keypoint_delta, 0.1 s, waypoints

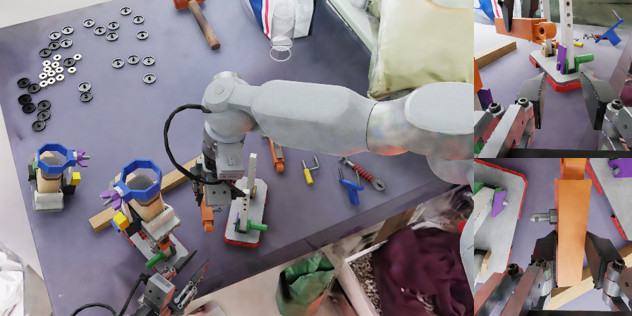R -66 926 492, -20 98 -9, -97 -21 -13, 25. L -77 957 378, 60 9 80, 80 0 -60, 34. Camera 1030, 0 84 55, 100 0 0

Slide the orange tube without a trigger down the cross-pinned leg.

R515482481469492476503496486 L500500500497499503504499497
